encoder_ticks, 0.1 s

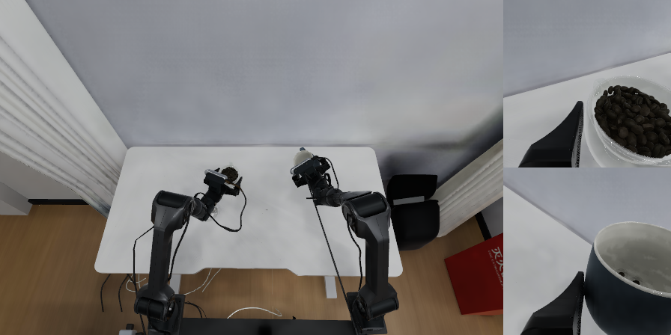R joints 17 124 -60 17 -33 -41, 511 -183 183, 87 10 -49, 35 -82 45, 93. L joints -13 139 -60 13 -58 -4, 497 129 136, 85 -42 -31, -44 -90 2, 97. Camera -90 18 1178, 51 2 -86, -1 -100 -2
2240,3464,1362,2241,1669,1583,93,1904,3627,1366,2191,1386,2008,97

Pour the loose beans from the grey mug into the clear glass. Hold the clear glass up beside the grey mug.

2237,3412,1331,2147,1726,1534,51,1883,3597,1363,2216,1388,1993,56
